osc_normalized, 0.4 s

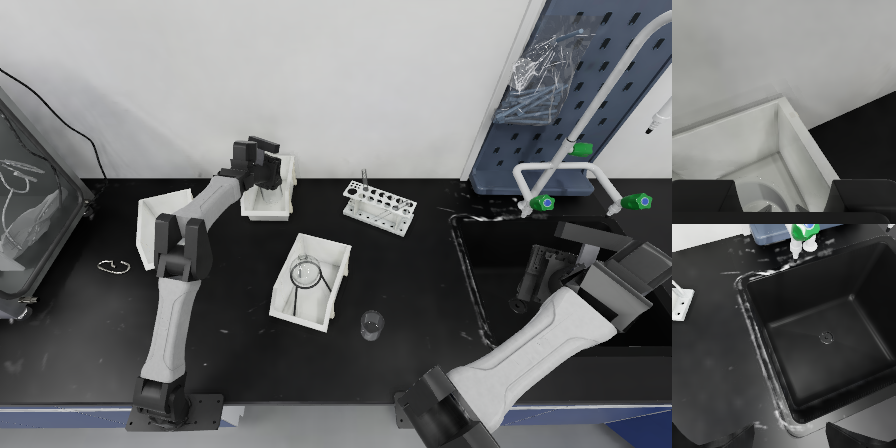R 160 -457 247, 66 -25 -71, -35 -94 0, 62. L 649 128 84, 76 -39 -53, -46 -89 -1, 21. Camera -112 -64 812, 62 0 -78, -1 -100 0

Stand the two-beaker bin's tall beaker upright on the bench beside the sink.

[0.000, 0.000, 0.000, 0.000, 0.000, 0.000, -0.68, 0.005, 0.004, 0.000, -0.001, 0.004, 0.006, 1.00]
